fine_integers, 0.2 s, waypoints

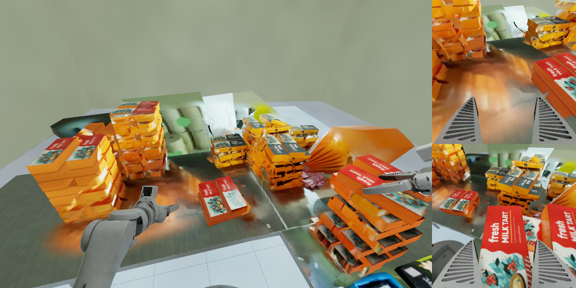R 353 -537 344, 58 37 -72, 53 -85 -1, 119. L 413 261 162, 75 0 -66, -1 -100 -1, 119. Base. Camera -113 26 781, 86 0 -50, 0 -100 0
35283,-53732,34395,-26258,-7542,-10549,11903,41273,26128,16172,-28518,195,-12997,11894,0,0,0

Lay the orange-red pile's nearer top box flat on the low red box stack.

35606,-53523,33673,-26228,-7555,-10724,11903,41316,26196,16241,-28518,191,-12995,11894,-37,10,0
